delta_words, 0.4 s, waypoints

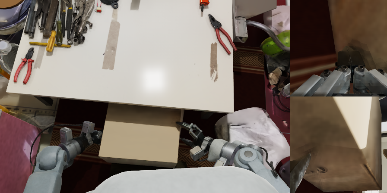R 136 1036 188, -75 47 47, -25 -85 46, 101. L -157 1120 211, 61 63 49, 79 -51 -33, 0. Camera 901, 0 95 31, 100 0 0

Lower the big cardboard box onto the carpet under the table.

R left 7 up 4 away 17 ccw 1 tipleft 1 L right 17 up 4 away 14 cw 1 tipright 1
